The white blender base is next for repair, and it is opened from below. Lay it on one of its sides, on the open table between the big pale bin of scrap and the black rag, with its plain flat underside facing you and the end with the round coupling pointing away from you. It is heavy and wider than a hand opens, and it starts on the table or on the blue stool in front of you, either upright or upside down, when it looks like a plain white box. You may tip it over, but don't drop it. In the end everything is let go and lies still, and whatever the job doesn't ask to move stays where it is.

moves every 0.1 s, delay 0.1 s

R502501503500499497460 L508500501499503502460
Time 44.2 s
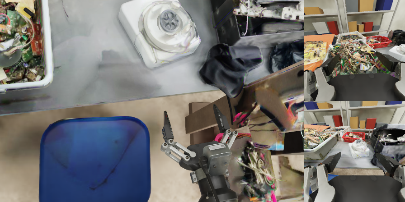C574 R550665286483529594598499518101e576637125 L447661315511526596599500488101e432655153

R504503506500497494460 L516501502498506505460
R507505510500496489460e532501516 L527499504498510508460e469496515
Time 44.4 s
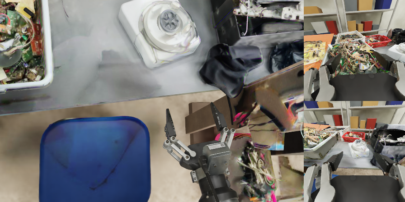C574 R550665287482529594598497520081e578637126 L448662315513528595599502486082e431654154

R510507513499495486460e537501520 L535499504497513510460e463494522
R507508514499493486460 L537500505497514511460
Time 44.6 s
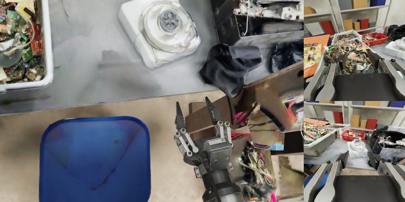C574 R552667289482531593597488522053e584637129 L454662315518531593597508478054e425654157

R508507515500494486460 L538500505497515511460
R509509515500494485469 L535502505496515511468
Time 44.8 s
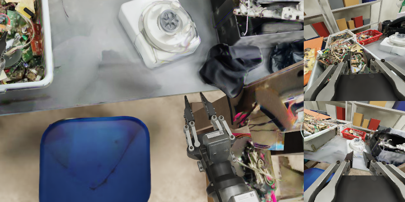C574 R554668292481533592594478527025e590638134 L461662316525535590594514468026e419653162

R507509515499494486483 L533503506496514511482
R509510516499494486500 L532503506497514511500
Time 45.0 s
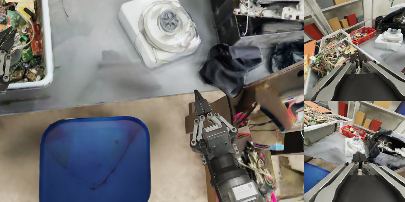C574 R555670295481536591590468531001e595638138 L468663317532540586588520458002e414652168

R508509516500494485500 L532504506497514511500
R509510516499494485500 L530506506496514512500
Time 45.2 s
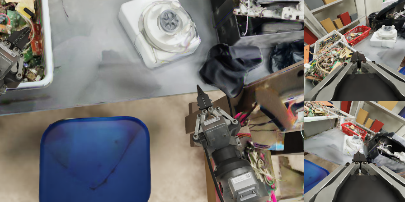C574 R557672298481538591584459535000e599638143 L475664318537545581582526449000e410650176

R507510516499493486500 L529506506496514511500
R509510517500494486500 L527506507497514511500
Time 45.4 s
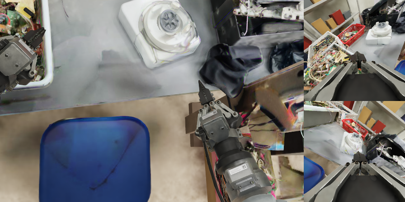C574 R559673301481540589578450539000e604638148 L481666319541551576574530440000e407648184

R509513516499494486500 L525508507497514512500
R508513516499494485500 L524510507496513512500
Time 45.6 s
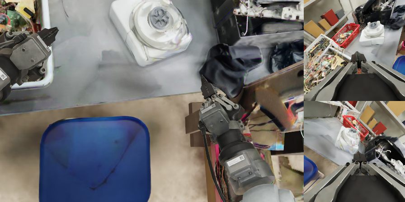C574 R561676305481542589570443542000e608637153 L486667320544556570565534432000e405646193

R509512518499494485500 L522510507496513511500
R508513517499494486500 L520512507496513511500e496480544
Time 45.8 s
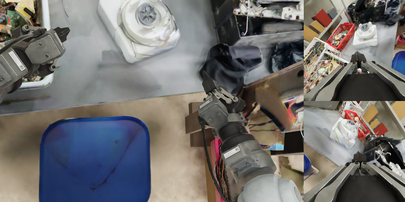C574 R563679309482546587559434546000e612636159 L492670321547563562552537423000e404642203

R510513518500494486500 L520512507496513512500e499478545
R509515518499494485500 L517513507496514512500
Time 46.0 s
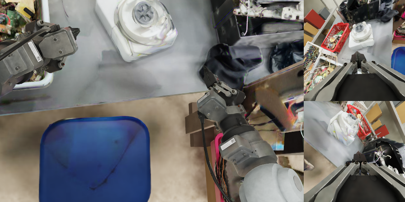C574 R565681312483547587550428549000e615635165 L496673322547569555541538417000e404638212

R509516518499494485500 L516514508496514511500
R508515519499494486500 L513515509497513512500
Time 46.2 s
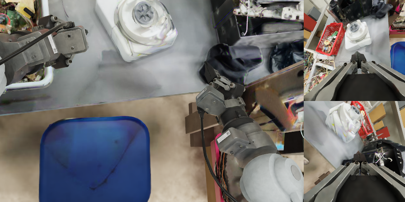C574 R566683315485549586542424550000e616634168 L499675322547573550532538413000e404635218

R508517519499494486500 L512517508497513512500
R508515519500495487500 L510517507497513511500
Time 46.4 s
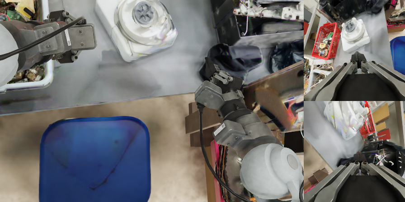C574 R568687319486551585531421552000e618633174 L502678323545578543520538410000e406631226

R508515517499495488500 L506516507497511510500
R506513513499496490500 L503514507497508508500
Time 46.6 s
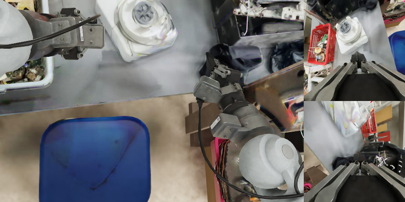C574 R569690323488552584522418553000e618633178 L504681324543582537509537408000e409627232

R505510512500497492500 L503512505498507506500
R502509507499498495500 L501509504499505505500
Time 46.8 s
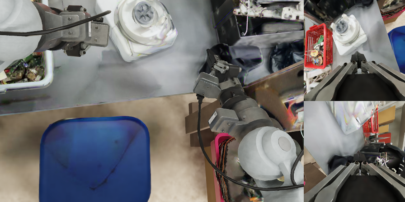C574 R570692325489553584515417554000e618633182 L505684325541585533502536407000e411625236

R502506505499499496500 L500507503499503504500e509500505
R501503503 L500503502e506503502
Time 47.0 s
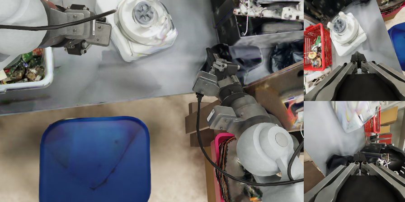C574 R571693327490554584511417555000e618633184 L505685326539587531497535406000e413624238

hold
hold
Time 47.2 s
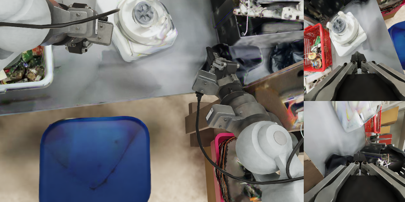C574 R571694327490554584510417555000e618633184 L505685326539587531496535406000e414624238

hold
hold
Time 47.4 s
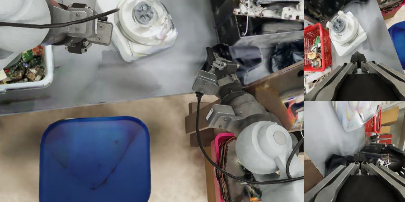C574 R571694327490554584510417555000e618633184 L505686326539587531496535406000e414624238

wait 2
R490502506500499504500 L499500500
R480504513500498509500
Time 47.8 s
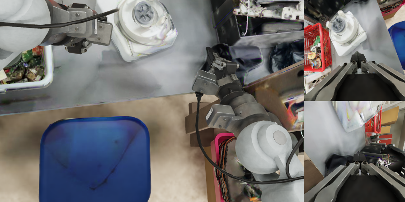C574 R569694328489554584511417555000e617634185 L505686326539587531496535406000e414624238

R478509520499497511500 L498500500498499500500
R481513525499498510500 L497500500
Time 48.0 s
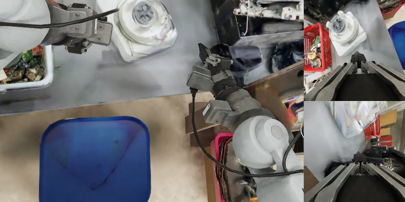C574 R565695330484553583515418555000e615636187 L505686326539587530496534406000e414624238

R487512523499499508500 L497499502
R486513520499498510500 L497498502498499500500
